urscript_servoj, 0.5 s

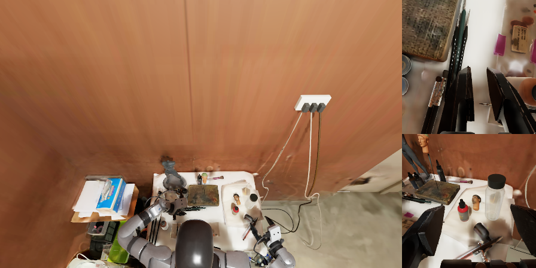R joints 15 -15 -70 -38 23 47 79, 171 -281 184, 90 37 -25, 37 -93 -6, 80. L joints -58 74 -64 -15 -50 32 -37, 249 85 64, 6 -63 -77, -97 -22 10, 17. Camera -54 -10 1087, 65 1 -76, 1 -100 0
servoj([0.2548, -0.2575, -1.2191, -0.6650, 0.3943, 0.8154, 1.3856]) # right
rq_move(0) # right
servoj([-1.0199, 1.2949, -1.1115, -0.2638, -0.8759, 0.5550, -0.6522]) # left
rq_move(199) # left

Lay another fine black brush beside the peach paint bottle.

servoj([-1.0333, 1.1867, -1.1652, -0.1208, -0.7481, 0.4599, -0.7342]) # left
rq_move(196) # left
